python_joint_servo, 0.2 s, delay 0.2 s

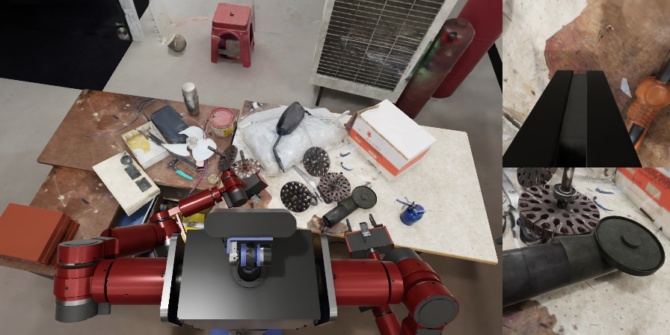R joints 51 -93 78 115 -51 -14 -154, 286 -432 159, 92 0 -38, 12 -95 29, 78. L joints -118 -117 152 -58 -13 68 87, 433 -37 75, 18 -40 -90, -42 80 -44, 0. Camera -141 4 1255, 52 -1 -85, 0 -100 1
right.servo_j([0.898, -1.617, 1.361, 2.009, -0.895, -0.248, -2.684])
right.gripper.move(0.078)
left.servo_j([-2.060, -2.045, 2.660, -1.014, -0.230, 1.185, 1.519])
left.gripper.move(0.000)

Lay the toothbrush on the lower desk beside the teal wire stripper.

left.servo_j([-2.107, -2.051, 2.664, -0.833, -0.297, 1.054, 1.729])
